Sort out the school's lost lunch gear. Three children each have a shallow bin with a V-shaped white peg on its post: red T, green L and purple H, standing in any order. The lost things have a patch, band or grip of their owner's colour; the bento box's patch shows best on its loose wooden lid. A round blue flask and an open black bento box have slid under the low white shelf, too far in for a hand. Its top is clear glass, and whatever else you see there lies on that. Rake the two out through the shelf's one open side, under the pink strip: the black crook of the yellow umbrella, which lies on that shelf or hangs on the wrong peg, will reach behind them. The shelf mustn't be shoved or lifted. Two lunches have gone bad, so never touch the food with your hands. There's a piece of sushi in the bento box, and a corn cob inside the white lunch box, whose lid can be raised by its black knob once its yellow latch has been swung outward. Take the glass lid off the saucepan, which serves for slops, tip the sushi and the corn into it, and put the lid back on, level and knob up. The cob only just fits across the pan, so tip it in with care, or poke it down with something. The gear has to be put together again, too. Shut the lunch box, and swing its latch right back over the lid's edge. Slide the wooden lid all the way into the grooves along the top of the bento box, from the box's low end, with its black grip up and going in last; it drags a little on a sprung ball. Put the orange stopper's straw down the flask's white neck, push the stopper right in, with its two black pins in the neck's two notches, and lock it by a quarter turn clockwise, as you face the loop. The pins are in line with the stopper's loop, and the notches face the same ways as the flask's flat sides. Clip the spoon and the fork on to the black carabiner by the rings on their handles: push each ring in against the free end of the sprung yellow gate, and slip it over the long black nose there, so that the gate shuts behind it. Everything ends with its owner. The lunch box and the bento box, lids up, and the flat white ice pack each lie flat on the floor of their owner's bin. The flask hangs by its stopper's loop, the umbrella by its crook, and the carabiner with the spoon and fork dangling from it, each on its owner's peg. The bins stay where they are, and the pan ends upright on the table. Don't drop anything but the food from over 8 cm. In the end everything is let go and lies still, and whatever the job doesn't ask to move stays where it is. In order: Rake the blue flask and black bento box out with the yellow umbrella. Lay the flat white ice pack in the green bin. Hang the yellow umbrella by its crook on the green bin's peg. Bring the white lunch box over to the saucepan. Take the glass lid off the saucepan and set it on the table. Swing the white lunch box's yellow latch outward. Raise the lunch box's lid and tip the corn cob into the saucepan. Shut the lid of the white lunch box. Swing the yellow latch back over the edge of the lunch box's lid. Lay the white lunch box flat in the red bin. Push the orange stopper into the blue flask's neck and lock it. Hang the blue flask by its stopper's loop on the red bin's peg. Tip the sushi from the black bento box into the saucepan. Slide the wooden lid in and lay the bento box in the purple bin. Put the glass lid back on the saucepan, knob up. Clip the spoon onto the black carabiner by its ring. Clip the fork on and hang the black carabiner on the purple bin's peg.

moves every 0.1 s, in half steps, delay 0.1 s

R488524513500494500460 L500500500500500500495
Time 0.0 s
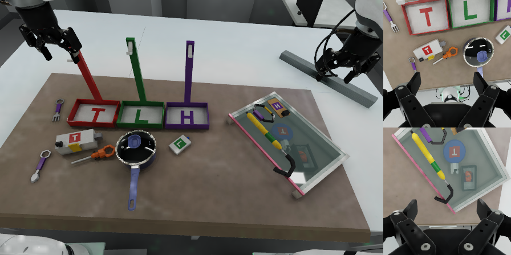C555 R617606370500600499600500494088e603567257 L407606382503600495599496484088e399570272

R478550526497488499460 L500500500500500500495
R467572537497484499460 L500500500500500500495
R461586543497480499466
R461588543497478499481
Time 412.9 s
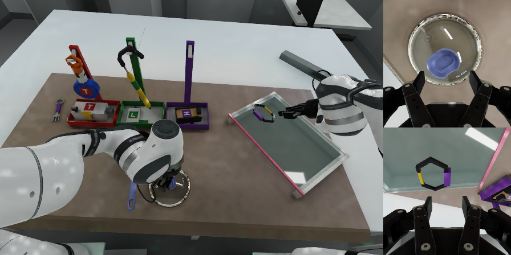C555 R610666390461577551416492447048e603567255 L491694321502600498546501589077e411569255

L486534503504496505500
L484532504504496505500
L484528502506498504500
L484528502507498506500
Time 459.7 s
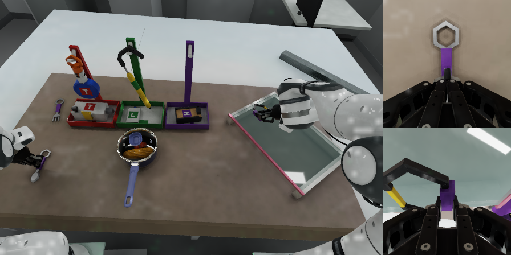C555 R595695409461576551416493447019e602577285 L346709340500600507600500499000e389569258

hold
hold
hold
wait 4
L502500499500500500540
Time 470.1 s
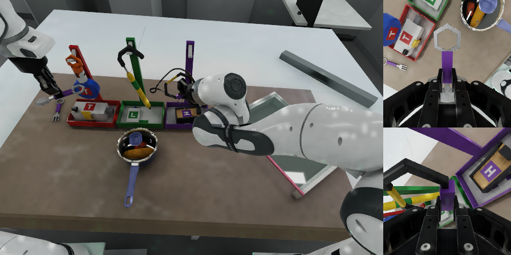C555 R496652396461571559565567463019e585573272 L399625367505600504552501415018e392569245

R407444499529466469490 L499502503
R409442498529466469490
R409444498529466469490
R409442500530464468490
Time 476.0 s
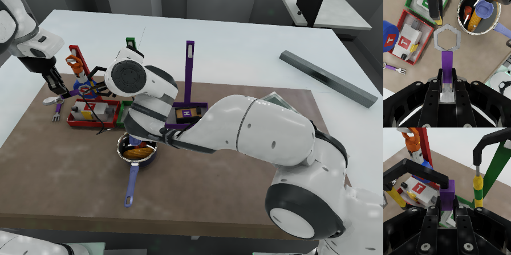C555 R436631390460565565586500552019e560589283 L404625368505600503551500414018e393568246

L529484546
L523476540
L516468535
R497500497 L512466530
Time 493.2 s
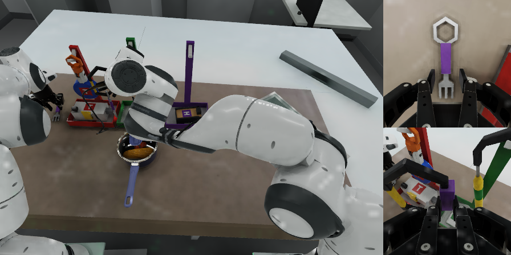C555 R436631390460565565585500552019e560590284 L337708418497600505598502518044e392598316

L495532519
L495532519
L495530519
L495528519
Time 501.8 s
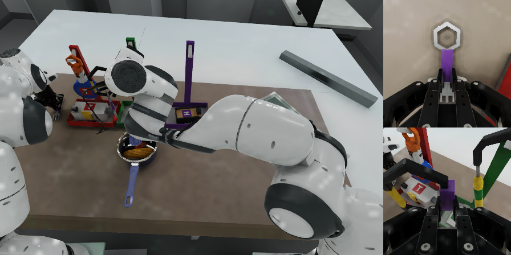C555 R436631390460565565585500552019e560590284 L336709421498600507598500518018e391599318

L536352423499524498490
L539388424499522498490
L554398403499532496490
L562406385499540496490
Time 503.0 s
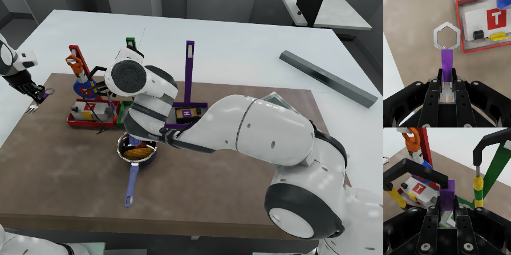C555 R436631390460565565585500552019e560590284 L349665395499600506597503476018e392573281

L604412394500556494490
L618404397501560493490
L593430415502546495490
L595432419502548495490
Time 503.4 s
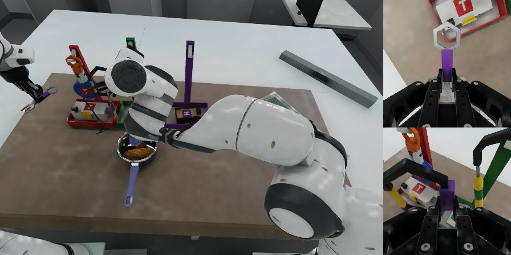C555 R436631390460565565585500552019e560590284 L361651385500600505590502456018e391569267

L598432418502552495490
L611424412500560496490
L619414409500562496490
L618408407500564496490
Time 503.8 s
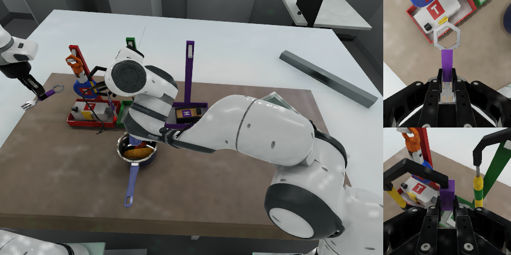C555 R436631390460565565585500552019e560590284 L374640378502600504578501437018e390568256

L602418416502558495490
L586428425503552497490
L568450449501540497490
L555470465501530497490
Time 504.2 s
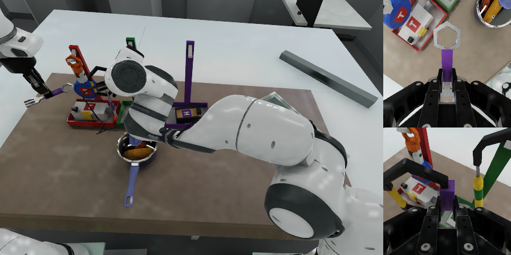C555 R436631390460565565585500552019e560590284 L388627369504600504561501421018e388569247

L544484480499522498490
L536494488499516498490
L530498490499514498490
L529498493499512498490
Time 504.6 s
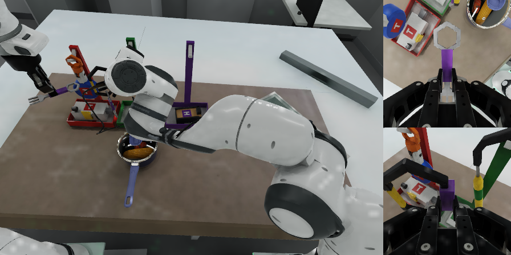C555 R436631390460565565585500552019e560590284 L394624368504600504556501417018e388569246

L528500495499510496490
L525500497499510496490
L525500499499508496490
L526500500499508496490
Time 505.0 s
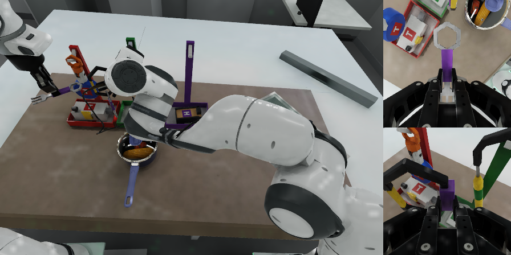C555 R436631390460565565585500552019e560590284 L396624368504600504555502416018e388569246

L525500497499508496490
L522500496499508496490
L519500494499506496490
L519500493499506496490
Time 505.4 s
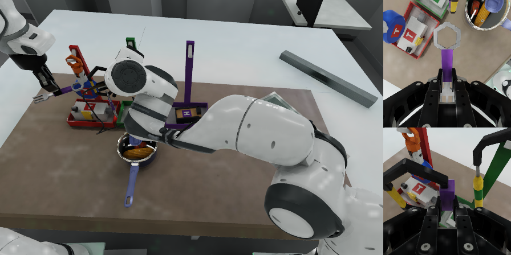C555 R436631390460565565585500552019e560590284 L397624369503600504554502416018e389569247

L518500491498506494490
L518500491498506494490
L515500490498506494490
L512500491498504494490
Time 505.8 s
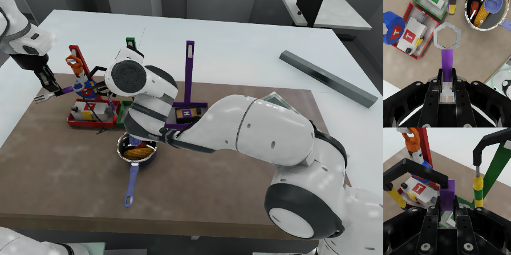C555 R436631390460565565585500552019e560590284 L398624369503600504553502416018e389569247

L506498493
L502498495
L499498496
L499498496
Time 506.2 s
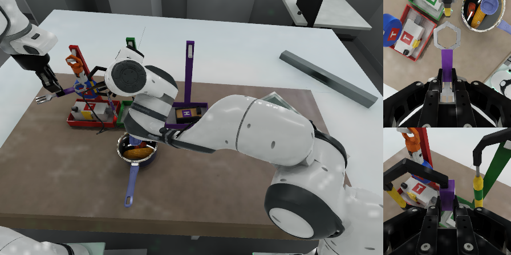C555 R436631390460565565585500552019e560590284 L399625368505600503553500415018e388569248

hold
hold
hold
hold
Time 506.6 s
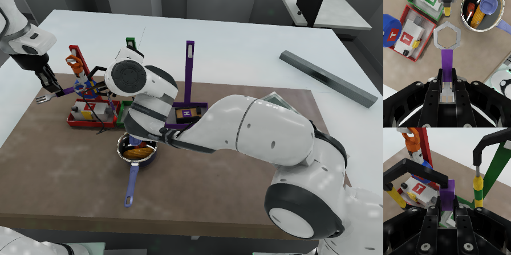C555 R436631390460565565585500552019e560590284 L399624368506600503552499415018e388569248

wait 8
L511504506
L522504511
L531504518
L536506525
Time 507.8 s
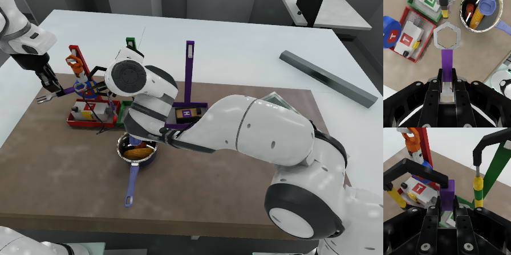C555 R436631390460565565585500552019e560590284 L400624368506600503551499414018e388569247

L536506531
L535508538
L532504541501494502490
L529500545501494502490
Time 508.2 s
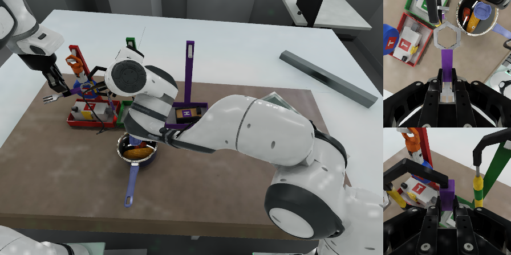C555 R436631390460565565585500552019e560590284 L405624368506600503549499413018e389569248

L521490541501492502490
L515482537501492502490
L508476531501492502490
L506474526501492502490
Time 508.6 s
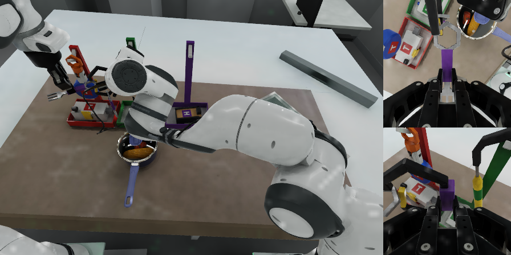C555 R436631390460565565586500552019e560590284 L408623371506600503549500413018e390568250

L505478524499492503490
L505480524499492503490
L505482524499492503490
R501504497 L505484524499492503490
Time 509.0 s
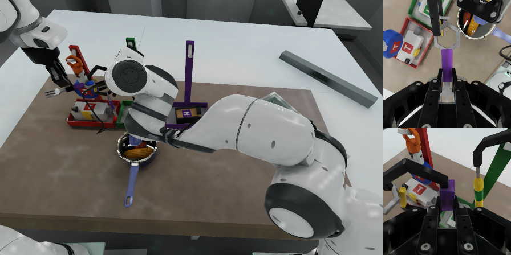C555 R436630390460564565585501552019e560590284 L408621371506600503549500413018e390568250

R501504497 L505486524501492502490
R501504497 L505488524501492502490
R501504497 L505490524501492502490
R501504497 L505492524501492502490
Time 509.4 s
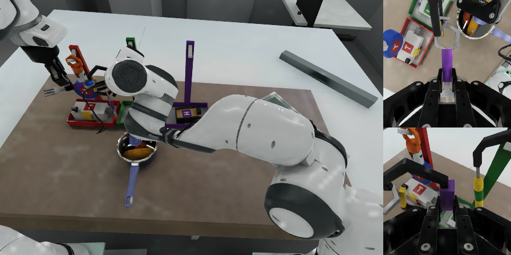C555 R436630390460564565585501552019e560590284 L408620371506600503549500413018e390568251

R501504497 L505492524501492502490
L505492524501494502490
L504496520
L501500513
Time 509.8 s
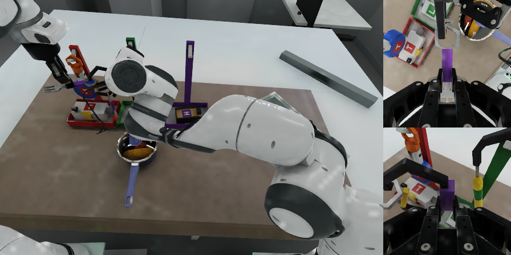C555 R436631390461565565586500552019e560590284 L408618373505600504551501414018e391568252

R498496501 L499508503
R501494504 L496508495
R502494506 L496506491
R502494506 L496502489
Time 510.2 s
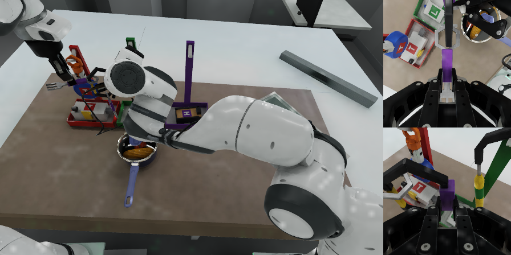C555 R436631389461565565585500552019e560590283 L409618375505600504552501415018e392568255

R502494506 L496502491
R501494504 L497502493
R501494504 L497500493
R501494502 L497500493
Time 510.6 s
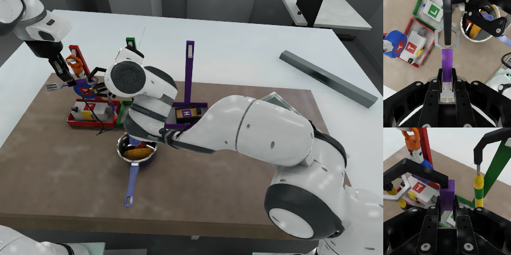C555 R436631389461565565586500552019e560590284 L409619375505600503552501415018e392568255

R499494503 L497500493
R498494501 L500500494
L500500494
L500502494
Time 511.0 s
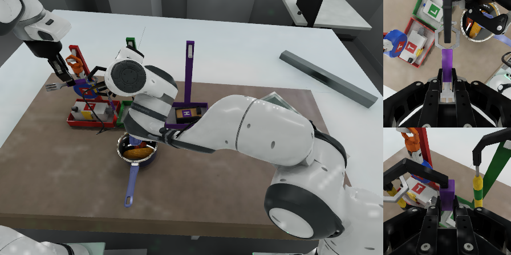C555 R436630390461565565586500552019e560590284 L408618374505600504552500415018e392568254

L500502496
L500504496
hold
hold
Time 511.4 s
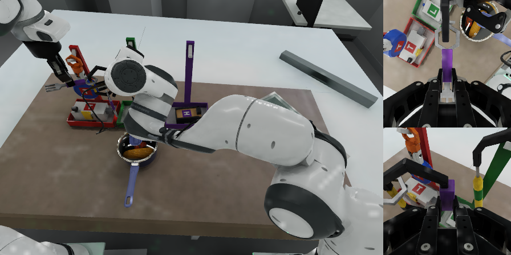C555 R436630390460565565586500552019e560590284 L408618374505600503552500415018e391568254

hold
L501500504
L500500504
L500500504
L500518504505500491490
L500538504509500486490
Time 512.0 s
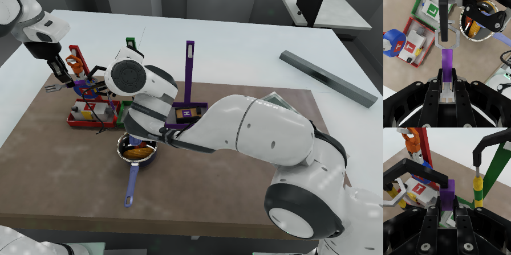C555 R436630390460565565586500552019e560590284 L408619373505600504552500415018e391568253

L496556500513500478490
L491564493514500475490
L489562489516500474490
L491556488516500474490
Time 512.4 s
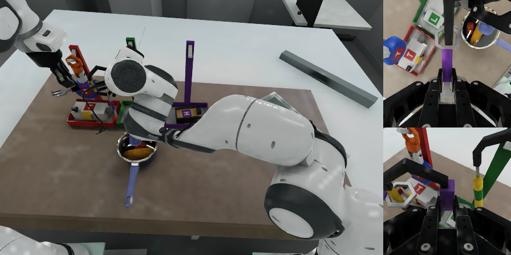C555 R436630390460565565586500552019e560590284 L409626375515598510552500415017e389569249

L495548487516500474490
L497540488514500477490
L498536490514500477490
L499534492514502477490
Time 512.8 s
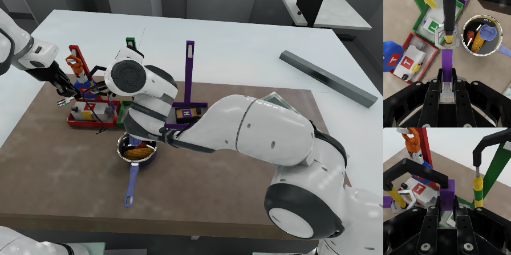C555 R436630390460565565586500552019e560590284 L408634375527595517552500415017e385570243

L500534494514502477490
L500534496514502477490
L506530498516500474490
L510526498517502472490
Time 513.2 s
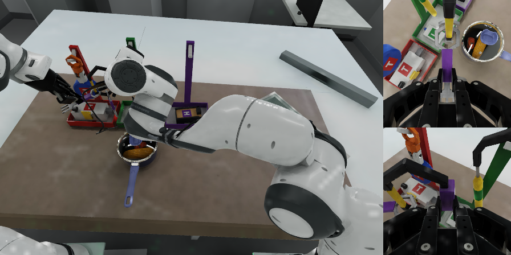C555 R436630390460565565586500552019e560590284 L407640374537590523552501415017e383571239

L515520500518502469490
L516518502520502468490
L519516503519502467490
L519514505519502467490
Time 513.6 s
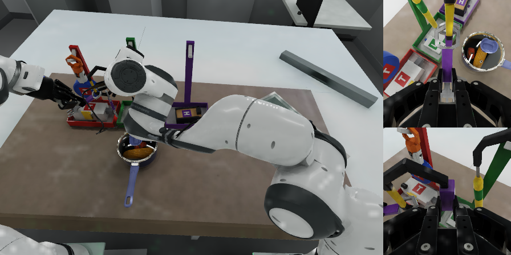C555 R436630390460565565586500552019e560590284 L408644375550581531553501415017e379572236

L519512505519502467490
L520510507522502468490
L520510507522502468490
L520508507522502468490
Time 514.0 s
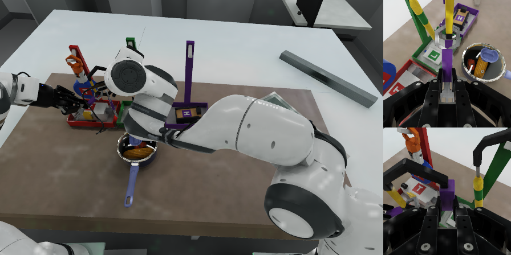C555 R436630390460565565586500552019e560590284 L410648376562569538553500415017e373574236

L517500504516502474490
L515498505514502477490
L514496507514502477490
L513494510515502479490
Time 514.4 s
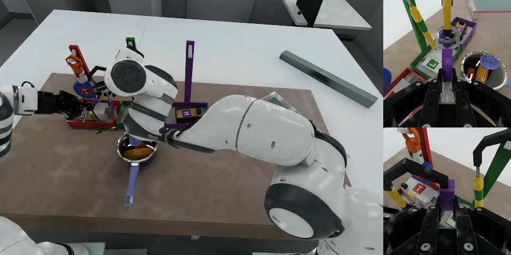C555 R436630390460565565585500552019e560590284 L412650376570558543553499415017e366576236

L513494510515502479490
L513492510516502481490
L510490509513502484490
L507488508512502487490
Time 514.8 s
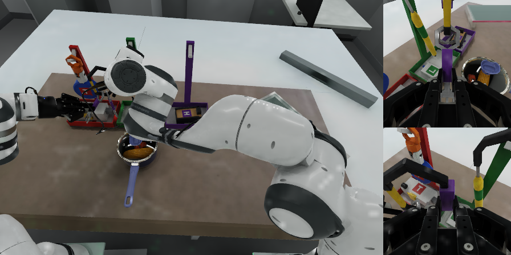C555 R436630390460565565585500552019e560590284 L414652377574549545552499415017e362578237

L505486507509502490490
L504484505508502493490
L504482505507502495490
L502482506507502495490
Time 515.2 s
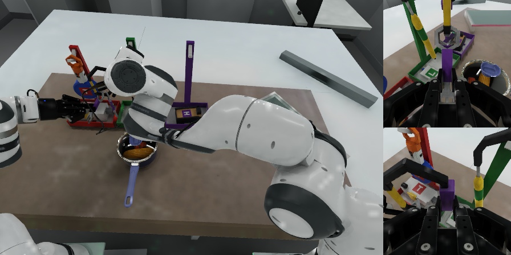C555 R436630390460565565585500552019e560590284 L414653377576546546552499415017e359580238

L502484506505500496490
L500484506505500496490
L500486506
L500490504
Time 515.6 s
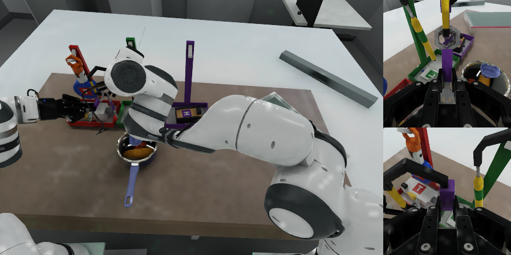C555 R436630390460565565585500552019e560590284 L415651377577544547552500414017e358580238

L498494505
L498498505
L497500503
hold
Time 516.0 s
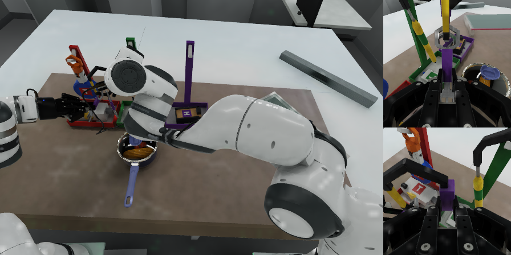C555 R436630390460565565585500552019e560590284 L415650378577542547552500415017e356581237

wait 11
L500502500498500501527
L500502500500500500527
L500502500500500500527
L500502500500500500519
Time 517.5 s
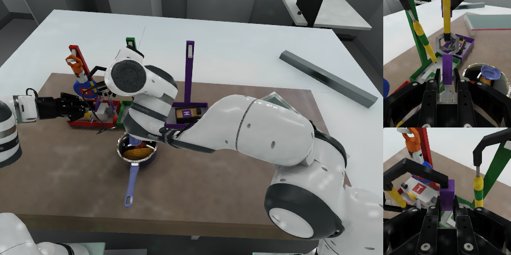C555 R436630390460565565585500552019e560590284 L414650378577542547552500415031e356581237

L477490486500500500507
L454478471
L452476467
L437468456497500503500
